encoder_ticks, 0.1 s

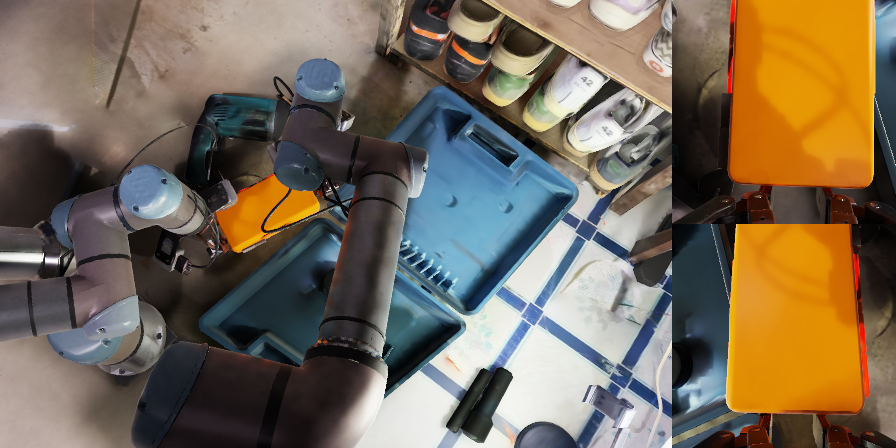R joints 122 -57 78 -100 -89 51, 476 196 108, -16 -8 -98, 31 94 -13, 37. L joints 59 -128 152 -121 -88 -193, 269 264 97, 12 -4 -99, -30 -95 0, 38. Camera 232 -101 1129, 20 20 -96, 70 -71 0
3431,1399,2939,906,1038,2627,37,2719,591,3776,668,1043,-143,38

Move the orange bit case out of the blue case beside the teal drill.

3460,1541,2798,910,1010,2471,37,2713,805,3806,424,1073,-330,37
